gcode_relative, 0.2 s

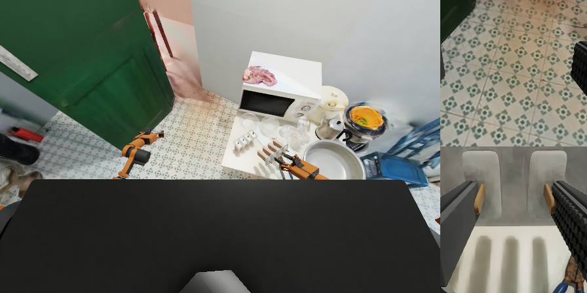R 352 -326 182, 68 44 -58, 55 -83 2, 44. L 538 398 138, 71 1 -70, -1 -100 -3, 73. Base. Camera 59 -2 947, 42 0 -91, 0 -100 0

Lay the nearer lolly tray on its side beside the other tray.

T1 G91 G1 X-2.0 Y29.8 Z-40.7 A5.4 B-7.1 C0.0 S20.0
